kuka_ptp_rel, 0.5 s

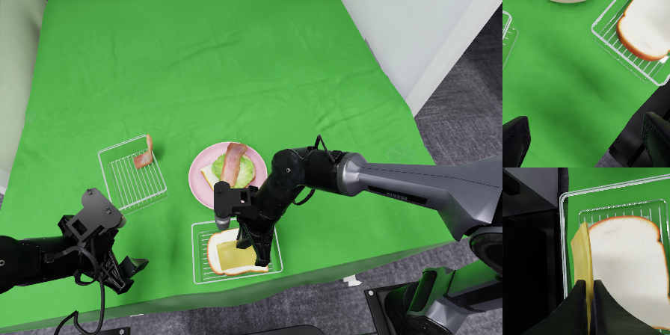R joints 45 97 -57 37 49 -62, 165 -4 127, -22 46 -86, 96 -6 -28, 4. L joints -11 55 -33 -21 54 46, 178 200 175, 28 -35 -90, -77 -64 1, 79. Camera 11 1 692, 49 -8 -87, -17 -99 0

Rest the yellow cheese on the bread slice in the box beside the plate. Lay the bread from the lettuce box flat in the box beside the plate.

R: GRIP(0.4)
L: PTP_REL {A1 0.30, A2 -0.08, A3 -0.12, A4 -0.18, A5 0.38, A6 0.52}
L: GRIP(80.0)
